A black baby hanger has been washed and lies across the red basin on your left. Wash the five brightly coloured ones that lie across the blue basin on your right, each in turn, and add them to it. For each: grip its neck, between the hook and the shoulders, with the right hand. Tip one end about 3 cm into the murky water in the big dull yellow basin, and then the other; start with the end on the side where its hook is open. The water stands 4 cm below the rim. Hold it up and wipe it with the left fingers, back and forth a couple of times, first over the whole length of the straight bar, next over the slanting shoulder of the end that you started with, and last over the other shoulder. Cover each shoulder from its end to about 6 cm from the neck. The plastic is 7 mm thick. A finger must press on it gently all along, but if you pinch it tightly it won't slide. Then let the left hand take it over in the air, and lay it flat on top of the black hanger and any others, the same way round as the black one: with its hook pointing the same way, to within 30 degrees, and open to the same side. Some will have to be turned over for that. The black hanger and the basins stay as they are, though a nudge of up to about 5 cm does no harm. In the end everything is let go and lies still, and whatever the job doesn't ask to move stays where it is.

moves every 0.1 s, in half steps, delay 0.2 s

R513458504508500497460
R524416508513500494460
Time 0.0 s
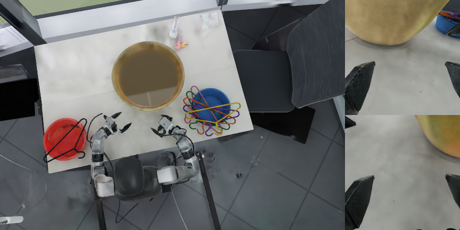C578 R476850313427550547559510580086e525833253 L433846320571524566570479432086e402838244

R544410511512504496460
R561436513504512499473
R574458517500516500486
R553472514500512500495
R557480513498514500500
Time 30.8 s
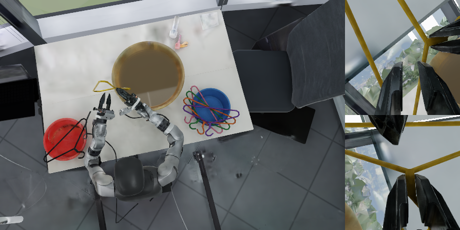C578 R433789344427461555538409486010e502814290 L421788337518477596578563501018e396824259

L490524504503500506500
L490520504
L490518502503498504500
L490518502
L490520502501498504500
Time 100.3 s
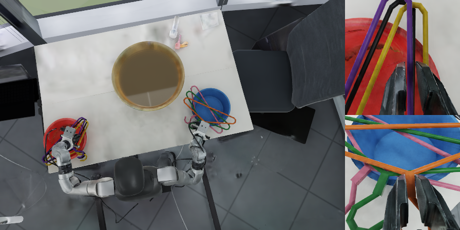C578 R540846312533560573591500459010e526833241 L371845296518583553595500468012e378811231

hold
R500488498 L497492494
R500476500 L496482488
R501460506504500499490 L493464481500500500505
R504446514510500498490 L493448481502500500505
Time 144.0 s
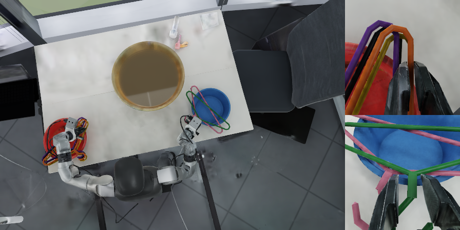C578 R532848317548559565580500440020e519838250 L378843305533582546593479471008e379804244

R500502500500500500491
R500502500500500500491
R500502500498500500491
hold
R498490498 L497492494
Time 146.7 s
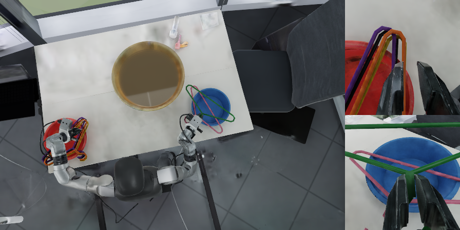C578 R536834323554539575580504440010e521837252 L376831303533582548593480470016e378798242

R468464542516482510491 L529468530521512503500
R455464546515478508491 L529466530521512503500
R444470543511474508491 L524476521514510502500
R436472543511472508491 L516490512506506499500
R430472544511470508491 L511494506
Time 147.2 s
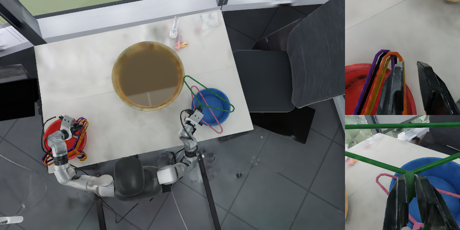C578 R532823331545530584584517449010e521834259 L380824308533576556592488462016e378797242

R428474542509472509491 L509498505
R425474540509472509491 L507500503
R423474539507470509491 L507500503
R447488525503480508491 L506500501
R445488523503480508491 L504498501
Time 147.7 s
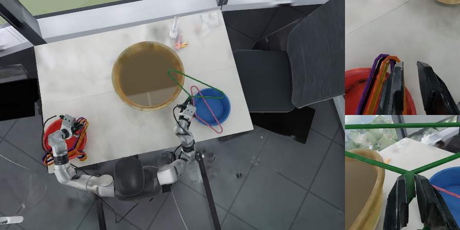C578 R518815340526522594591526468010e518833266 L380824309534575556591489460016e378798242

R435486524506476509491 L504498501
R418478529508470511491
R443488521503480508491
R442492519503480508491
R430494521501476508491
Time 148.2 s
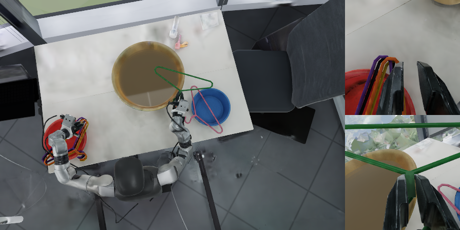C578 R505811345509518598594531485010e515831272 L381823309534575556591489459016e378798243

R415490526504472510491
R442494517503482506491
R442500515501482506491
R430498515501480508491
R412496520502474510491
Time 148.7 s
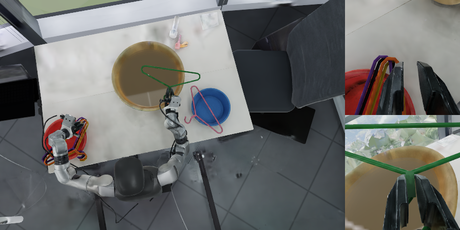C578 R492809349494515599594535501010e511830276 L381823309534575556591489459016e378798243

R439498514501482506491
R439500512501482506491
R427496512503478506491
R409494512503474508491
R436496508501482506491
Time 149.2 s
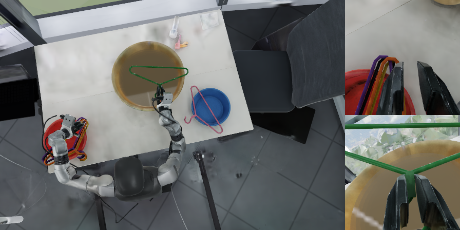C578 R479808352479514597591539514010e506829279 L381823309534575556591489460016e378798243

R466500503487494549491
R486498502472504592491
R496492501463510625491
R505492503460512630491
R500488500477506587491
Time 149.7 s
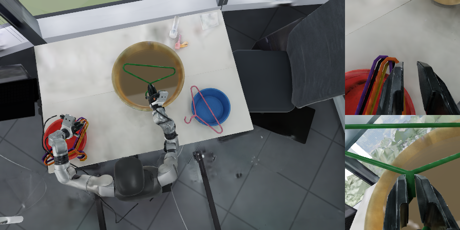C578 R469808353470512594572568514010e498831280 L381823309534575556591489460016e378798243

R494490501490500540491
R489490498500496510491
R481492497501494504491
R479490495516488459491
R477490496529484414491
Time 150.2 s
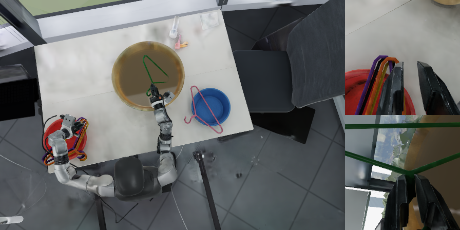C578 R472808354472512595534594498010e490833278 L381823309534575556591489460016e378798243

R481494497537482379491
R479504495536484373491
R481504495536484373491
R483502497539484374491
R489498498539486374491
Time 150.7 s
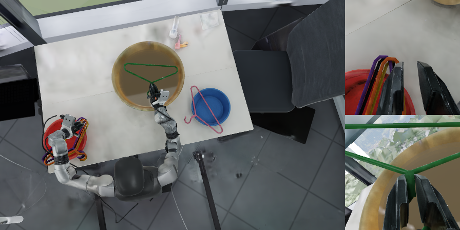C578 R471808354471512595585548520010e502828281 L381823309534575556591489460016e378798243

R489502498539486376491
R492500499539488376491
R498502502541490374491
R498498502541488376491
R505502503541490374491
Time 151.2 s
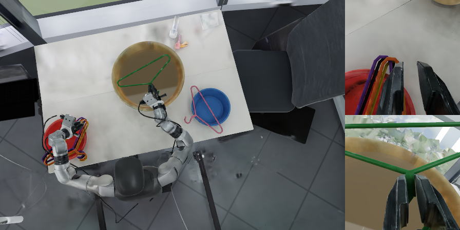C578 R470808353470512595581452532010e515815284 L381823309534575556591489460016e378798243

R502498502528494421491
R502500502514498463491
R505494503505502493491
R507482505506504501491
R507478507493508546491
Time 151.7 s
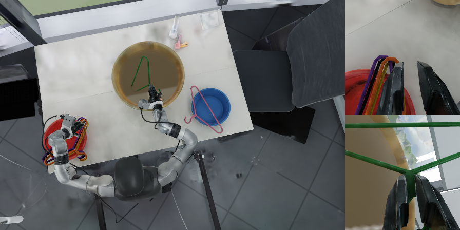C578 R471811353470514594532408524010e518805285 L381823309534575556591489460016e378798243

R507476507478514593491
R505478507465514625491e468582493
R513474508464518631490e456584491
R520472509464520631490
R517476507462518630490
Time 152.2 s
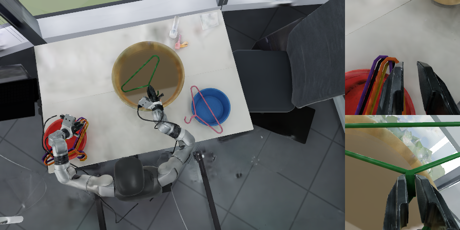C578 R468812352468515594572439534010e515814284 L381823309534575556591489460016e378798243

R513484506460514630490 L512484510511504504500
R517488505460514630490 L522466523519510507500
R493486495472496592490 L533452529528516508500
R470482487486476553491 L533448529530516509500
R448478478498462529491 L534446525530516509500
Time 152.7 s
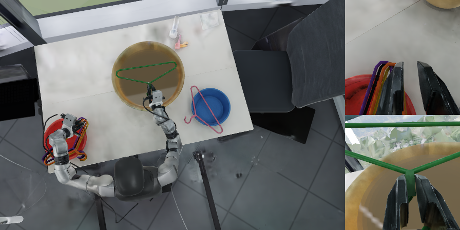C578 R468808353468512594591533526010e501828282 L383820311534572560590494456016e378798243

R432480470500456524491 L534446523530516509500
R432476466500454524491 L536446521530516509500
R431476462500454524491 L536442521532516509500
R433476458500454524491 L537442516532514509500
R436476455500454526491 L537442514532514509500
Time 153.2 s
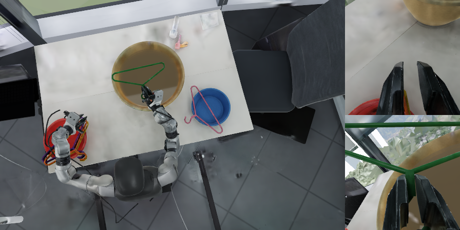C578 R460805349445506583572554544010e499829281 L390810316537561570584510447016e378798243

R436474452500452526490 L536442510532514509500
R440472451500454526491 L536446508530514509500
R441470447500454524490 L535444507532514509500
R445470444498454525491 L535446505530514509500
R446470440498452525490 L535444501532514509500
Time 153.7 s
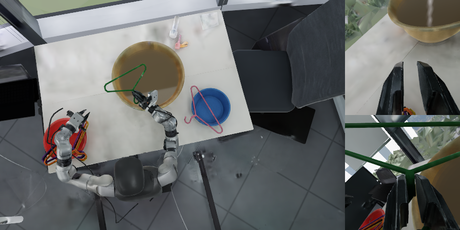C578 R449801341423495563546564561010e498828282 L397798319540547579578528444016e378798244

R448470439498452527490 L534448499530512509500
R450470437500454526490 L536446496532512511500
R451470435498454527490 L536448494532512509500
R453468433498452525491 L535448492532512509500
R456468430498452525491 L531448491532510509500
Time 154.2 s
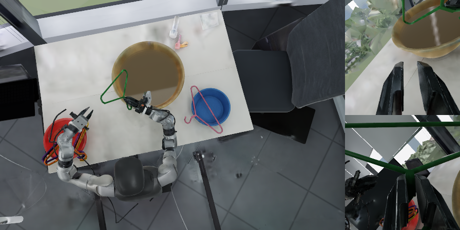C578 R440796331410481538514570570010e496828283 L404787319545531583570546445016e378799244

R461470433498456523490 L529454489530508509500
R466474439497460521491 L525460490528506508500
R473474448499466518490 L521468493521506507500
R482482464500476512490 L512482496513504504500
R485484468500480510491 L508486497511502504500
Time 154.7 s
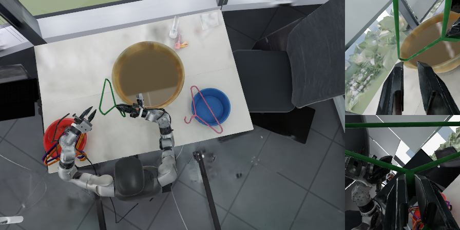C578 R433791320406467513485571568010e493827284 L411777316550516585563561452016e379800245

R487484470500482510491 L509486494511502504500
R487484468498480511490 L509486494511502504500
R487482468500480510491 L508490497511502502500
R487482470500482510491 L506490497509502503500
R489484471500482510490 L506490497509502503500
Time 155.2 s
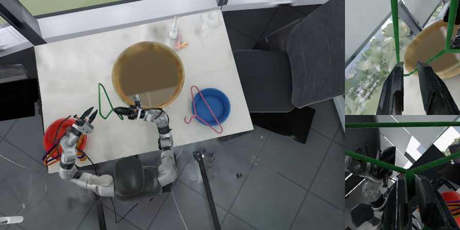C578 R431790316407462503474571566010e491827284 L413773315552510585560566455016e379800245

R489484471500482510491 L506490497509500503500
R492486477499486508490 L506492497506500501500
R493488481499490506490 L504496499
R496488485499492504490
R496490486499492504491
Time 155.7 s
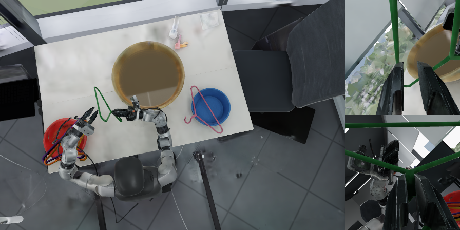C578 R430788313409459497467570564010e490826284 L415771315553506585559569458016e379801246

R496490486501494504490
R496490488501494504490
R498490490501496504490
R499492492
R499496496
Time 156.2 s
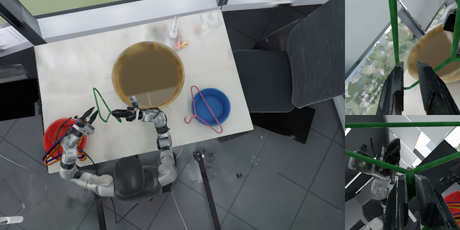C578 R429788312409458496465570562010e489826284 L415771315553506585559569458016e379801246

hold
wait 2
L513470478506506497500
L524438458511512494500
L535412438517518491500
L536410434517520491500
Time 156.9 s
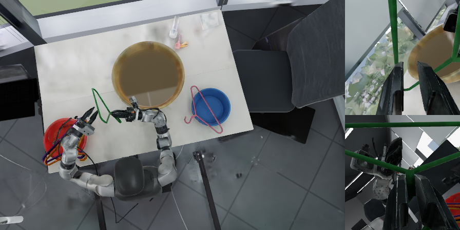C578 R429787311410457495463569562010e489826284 L416769313554504584559569459016e379800246

L536414434515520490500
L536416436513520490500
L540444482505512493500
L541474530497504496500
L520496547491500497500
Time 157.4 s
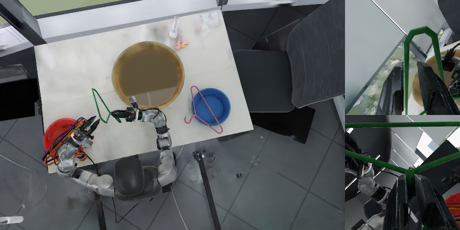C578 R429787311410457495463569562010e489826284 L424748299565488575558572462016e380793248

L494500541492498499500
L472518543492492501500
L468536552490490504500
R501500496 L461552561489486506500
R501498496 L459558563489484506500
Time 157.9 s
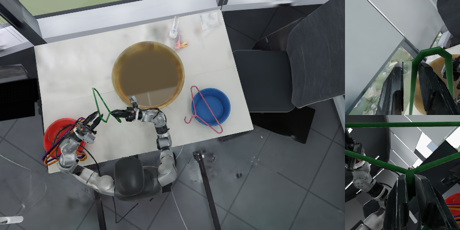C578 R429787312410457496464569562010e489826284 L427746305566490575557572460016e382789253

R501498496 L461554559489484506500
R501498496 L460554557491484506500
L459554559491482506500
L458554557490482504500
L458552557491482506500
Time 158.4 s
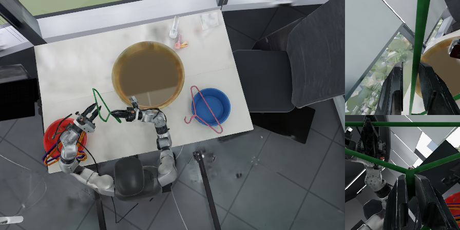C578 R429787312410457495464569562010e489826284 L421758317560500580556571458017e382793253

L455554560491482506500
L455554558491482506500
L453554558491480506500
L453554558491480506500
L454550556491482506500
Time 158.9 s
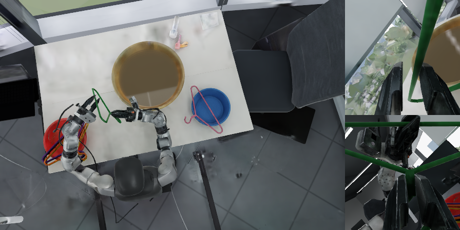C578 R429787311410457495463569562010e489826284 L415771328552509585557571458017e383797256

L452550556491482507500
L454548556493482507500
L454544554493482507500
L454542552493482507500
R501502504 L454540552493482507500
